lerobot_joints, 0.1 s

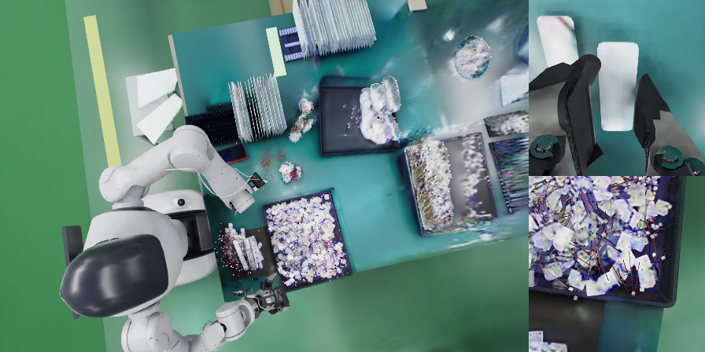R joints -70 -50 83 -135 -56 24 80, 453 -238 212, 79 13 -61, 16 -99 0, 121. L joints -38 -78 61 -105 -120 35 1, 353 143 34, -1 3 -100, 51 -86 -3, 16. Camera 440 71 1373, 2 12 -99, 98 -19 0
{"right_j1.pos": -69.8, "right_j2.pos": -50.0, "right_j3.pos": 82.9, "right_j4.pos": -134.7, "right_j5.pos": -56.4, "right_j6.pos": 24.4, "right_j7.pos": 79.6, "right_grip.pos": 100, "left_j1.pos": -37.8, "left_j2.pos": -78.2, "left_j3.pos": 60.7, "left_j4.pos": -105.3, "left_j5.pos": -120.1, "left_j6.pos": 35.3, "left_j7.pos": 1.3, "left_grip.pos": 14}

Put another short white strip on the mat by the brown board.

{"right_j1.pos": -69.8, "right_j2.pos": -50.0, "right_j3.pos": 82.9, "right_j4.pos": -134.7, "right_j5.pos": -56.4, "right_j6.pos": 24.4, "right_j7.pos": 79.6, "right_grip.pos": 100, "left_j1.pos": -37.1, "left_j2.pos": -78.8, "left_j3.pos": 60.2, "left_j4.pos": -106.0, "left_j5.pos": -121.3, "left_j6.pos": 34.6, "left_j7.pos": 2.8, "left_grip.pos": 8}
